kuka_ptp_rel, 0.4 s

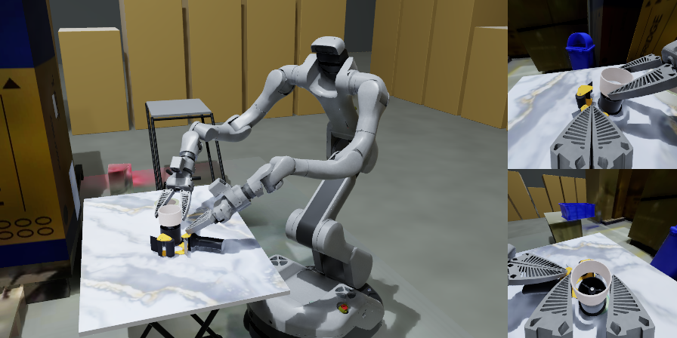R joints -28 -32 -16 -94 23 -50 22, 721 -158 110, 70 43 -57, 52 -85 0, 92. L joints 23 6 24 -82 0 46 -27, 712 -62 81, 61 -56 -57, -68 -73 -1, 0. Base. Camera 1611 1085 835, -69 -64 -34, -68 73 0

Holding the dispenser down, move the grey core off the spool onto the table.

R: PTP_REL {A1 -0.14, A2 -0.65, A3 0.06, A4 -0.36, A5 1.14, A6 0.27, A7 -1.56}
R: GRIP(80.7)
L: PTP_REL {A1 0.10, A2 0.00, A3 -0.02, A4 -0.09, A5 0.02, A6 -0.42, A7 0.09}
L: GRIP(0.2)
